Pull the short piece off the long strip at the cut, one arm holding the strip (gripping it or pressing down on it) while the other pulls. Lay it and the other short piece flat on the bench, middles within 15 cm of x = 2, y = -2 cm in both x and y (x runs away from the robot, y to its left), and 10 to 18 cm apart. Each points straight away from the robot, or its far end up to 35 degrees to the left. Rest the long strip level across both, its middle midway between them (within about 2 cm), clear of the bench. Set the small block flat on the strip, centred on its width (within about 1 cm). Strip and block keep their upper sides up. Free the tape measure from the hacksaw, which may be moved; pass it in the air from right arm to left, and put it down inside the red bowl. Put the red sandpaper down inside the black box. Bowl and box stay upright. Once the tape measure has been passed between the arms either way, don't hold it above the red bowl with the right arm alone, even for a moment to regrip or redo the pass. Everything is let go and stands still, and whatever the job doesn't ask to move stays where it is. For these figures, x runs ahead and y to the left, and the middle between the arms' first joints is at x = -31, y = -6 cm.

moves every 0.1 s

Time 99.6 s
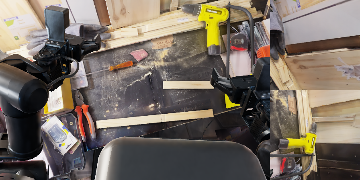C579 R570655299493559581600499509107e580649187 L460659328519561577597498477107e428651222

R498504496498494498500 L504504488498506502500
R495507492496489496500 L509508477496511505500
R495513486494482492492 L513514461492519509488
R492516482493477490492e565471499 L519518449490525511488e450477496
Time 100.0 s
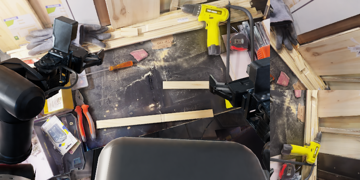C579 R566658295481564574595494530103e593645187 L465663316530569566590503456101e419647220

R493519479492475488488 L518519445490527513483e446470500
R496519479491474487492 L516520444490528514490
R492520478491473488490 L518520443489528513487
R492519479492474488493 L519519443490528513490
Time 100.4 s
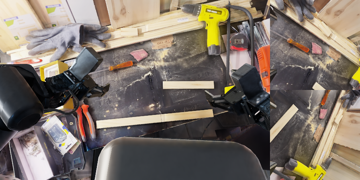C579 R562665287467576556576486564090e617628192 L472672292537583541564508424084e401635225

R493520478491474488490 L519518445490528513486
R492518480491473488493e539450540 L519518444490528513490e482465547
R493517481492473488490e530453545 L515518450491527513487
R495516482493473488493 L515517451491527512491
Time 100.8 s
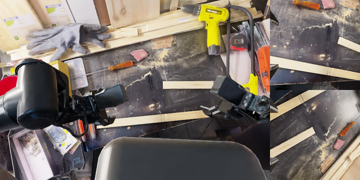C579 R557673278462587531543488589079e631612206 L480679268532594513528503404069e396624241

R494516482493474489490 L512512464493521510491e512483548
R493515483493474489493 L508509477496515507495e514487537
R491514484493474490490 L504504492499507503500
R490514485493475490493 L501501498
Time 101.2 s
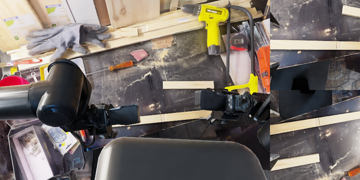C579 R555679270468594509509494599069e632608217 L482682258526597502510499401063e400620253

R491510489495482493493 L500500502
R492507492497487496500 Le497486510
R497503497499493498500 Le497486510
R499501499 L497501503
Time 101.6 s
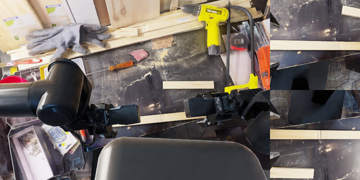C579 R552682266474597497489500599062e630610224 L482682259526597502510500401063e399617256

L500500501
hold
hold
hold
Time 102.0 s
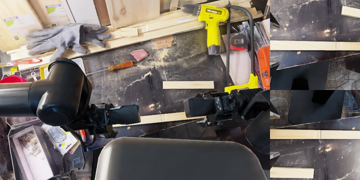C579 R552682266474597497489500599062e630610224 L482682259526597502510500401063e400616256

hold
hold
hold
hold
R498511499 L507510501
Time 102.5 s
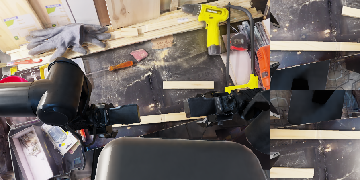C579 R553683267474597498489499599062e630611224 L483683260526597503511500401063e400617256

R497521498 L515520502
R495536495499501500494 L527534498499502500493
R494546494499502500494 L533545499498502500493e531517516
R495541493 L523541495497502500495e521507514
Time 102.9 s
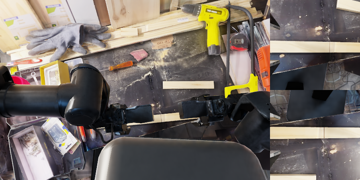C579 R551697266474597499490499600057e627616223 L493697261527596503510500401057e408623259

R497530494 L507534498
R499520498 L502523497
R499515498 L501516496
R498508498500500500460 L501508497499500500460
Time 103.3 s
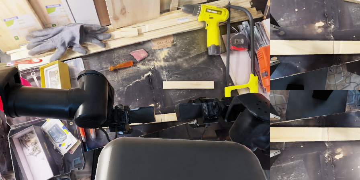C579 R551704266474597498491500600051e625619223 L494706261526597503509500400051e411624260

R498503498500500500460 L500503497499500500460
R498501499500500500460 L501501497500500500460e501497503
R499501499500500500473 L501501499500500500472e501497504
R498501499499500500473 L501501499500501500472
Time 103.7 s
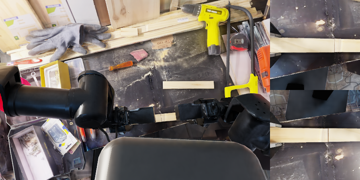C579 R551705266475597498491500600028e625619223 L494706260526597502509500400028e411623261

R499500499499500500473 L501501499500501500472
hold
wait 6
R503500500
R506500500
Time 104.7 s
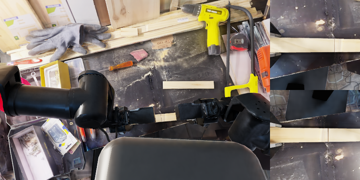C579 R551705266474597497490500600028e625619223 L494706260526597502509500400028e411623261

R509498501
R512497502
R512484503
R510471504 Le501495505
